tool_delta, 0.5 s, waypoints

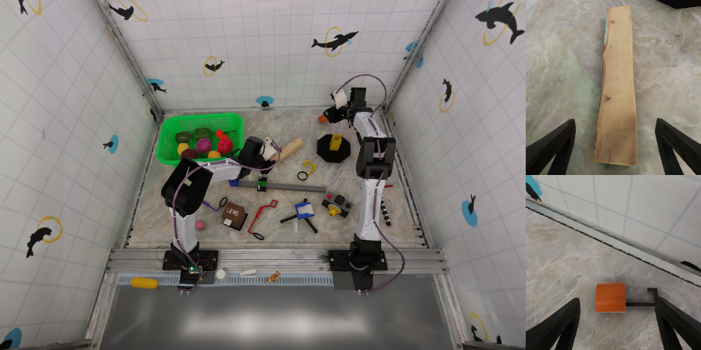R 282 856 828, -37 62 70, 88 -2 48, 59. L -1 883 591, 50 65 57, 64 16 -75, 63. Camera 945, -3 87 50, 100 4 0

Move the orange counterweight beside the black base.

R496495508504499500499 L516508519496505505499
